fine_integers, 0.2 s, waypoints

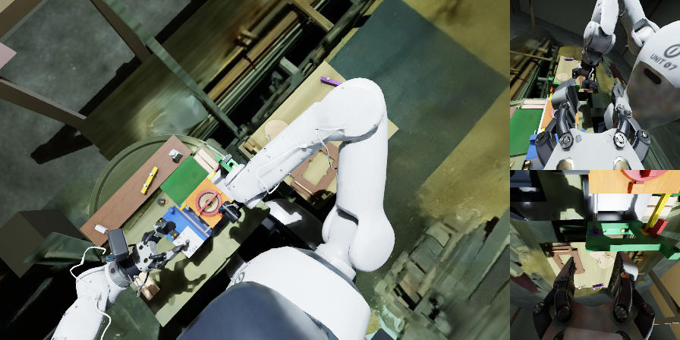R 273 -168 233, 4 -2 -100, 100 3 4, 68. L 313 65 439, -21 -98 0, -89 19 42, 60. Camera 231 -151 1132, 7 -8 -99, -73 -68 0
27273,-16785,23279,21570,22275,149,6779,31261,6544,43947,12638,-10086,7196,6033

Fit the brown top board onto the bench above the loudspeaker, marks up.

25575,-20043,22447,21486,22363,143,6895,31384,6713,43739,12708,-10135,7208,6050
